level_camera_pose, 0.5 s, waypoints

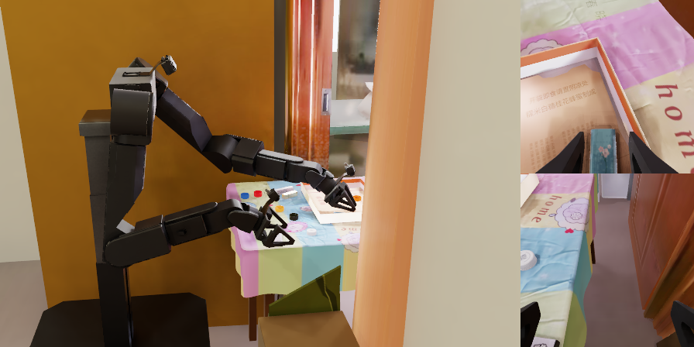R 75 723 1487, 89 44 14, 15 0 -99, 99. L 302 746 1735, 77 62 -17, -21 0 -98, 34. Camera 791, 0 34 94, 100 0 0
R519681622589544514515500401099 L575687684577562483479500402034

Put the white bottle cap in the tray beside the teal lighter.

R506674614585552512514500401099 L571678679574565481474501404036
